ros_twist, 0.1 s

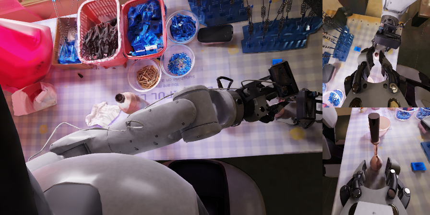R 282 -293 33, 3 91 -41, 100 -3 0, 56. L 282 -280 163, 25 -74 -63, -95 -31 0, 11. Camera 136 -181 861, 18 27 -95, 4 -96 -26

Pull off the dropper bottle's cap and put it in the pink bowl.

right_twist: {linear: {x: 0.000, y: 0.000, z: 0.000}, angular: {x: 0.00, y: 0.00, z: 0.00}}
right_gripper: {position: 0.062}
left_twist: {linear: {x: 0.012, y: 0.069, z: -0.037}, angular: {x: 0.17, y: 0.05, z: 0.06}}
left_gripper: {position: 0.000}
